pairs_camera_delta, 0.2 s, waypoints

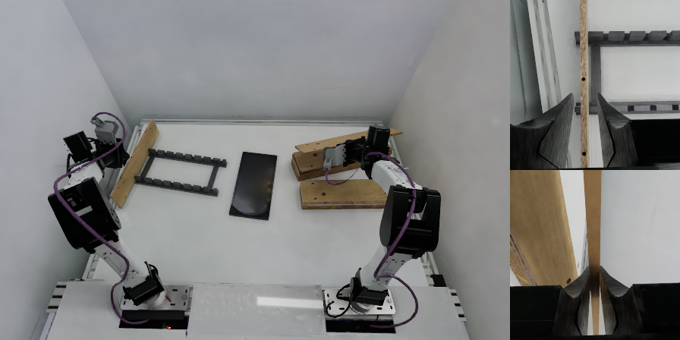R 330 -95 1031, -35 -32 88, -14 -91 -38, 8. L -472 -55 1036, 16 -41 90, 98 15 -10, 24. Camera 972, -1 -57 -82

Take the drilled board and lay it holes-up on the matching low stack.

R: position x=+3 y=+19 z=+27 rotation rx=+0.7 ry=+1.4 rz=+0.5 grip=-8 | L: position x=-1 y=+27 z=+43 rotation rx=-0.2 ry=+0.0 rz=-0.1 grip=-1
